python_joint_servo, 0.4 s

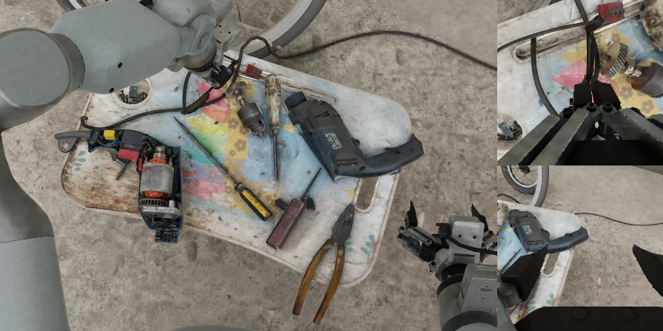R joints -80 37 17 138 62 -32 40, 421 -205 178, 81 14 -57, 17 -99 0, 92. L joints -43 -65 117 -69 -129 38 1, 590 211 42, 12 -11 -99, -41 -91 5, 5. Camera 115 31 1223, 27 7 -96, 24 -97 0
right.servo_j([-1.394, 0.640, 0.304, 2.413, 1.075, -0.561, 0.703])
right.gripper.move(0.092)
left.servo_j([-0.753, -1.141, 2.049, -1.212, -2.249, 0.659, 0.014])
left.gripper.move(0.005)

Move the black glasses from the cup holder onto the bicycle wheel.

left.servo_j([-0.726, -1.190, 2.094, -1.169, -2.296, 0.627, 0.013])
left.gripper.move(0.015)
